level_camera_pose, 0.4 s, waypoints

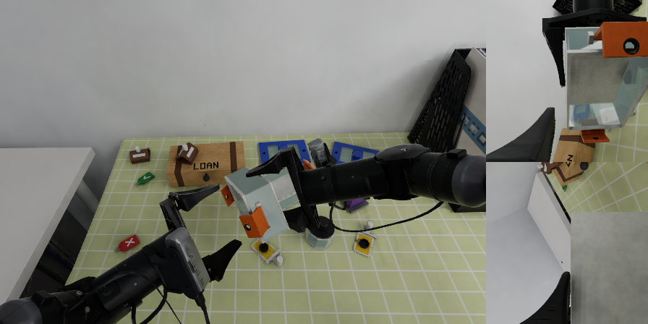R 24 401 284, -87 47 16, 34 80 -49, 86. L -47 395 235, 73 15 67, 30 81 -51, 100. Camera 567, -2 74 67, 100 3 0
R506600321413547516534580451086 L488599309573515567530581449100

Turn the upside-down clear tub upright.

R505597320411544515532581450074 L489598309573514566530581450100
